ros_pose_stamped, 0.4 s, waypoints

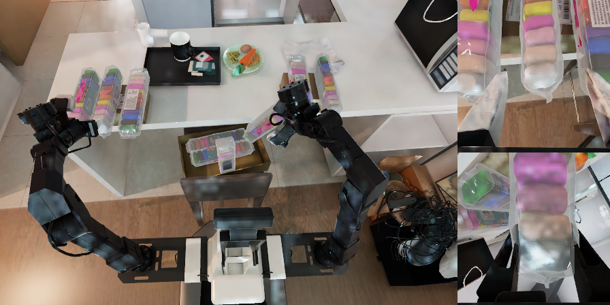R 402 -176 223, 77 -3 -64, 39 81 43, 41. L 403 470 177, 82 -2 -57, -2 -100 1, 67. Camera -88 37 844, 47 -3 -88, -3 -100 1
right_pose: {position: {x: 0.4019, y: -0.1756, z: 0.2228}, orientation: {x: 0.282, y: 0.860, z: 0.117, w: 0.408}}
right_gripper: {position: 0.0408}
left_pose: {position: {x: 0.4034, y: 0.4698, z: 0.1768}, orientation: {x: 0.886, y: -0.006, z: 0.463, w: 0.006}}
left_gripper: {position: 0.0670}

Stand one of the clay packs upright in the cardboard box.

right_pose: {position: {x: 0.4142, y: -0.1060, z: 0.1628}, orientation: {x: 0.042, y: 0.914, z: 0.039, w: 0.401}}
right_gripper: {position: 0.0000}
left_pose: {position: {x: 0.4036, y: 0.4703, z: 0.1759}, orientation: {x: 0.886, y: -0.001, z: 0.464, w: 0.003}}
left_gripper: {position: 0.0656}
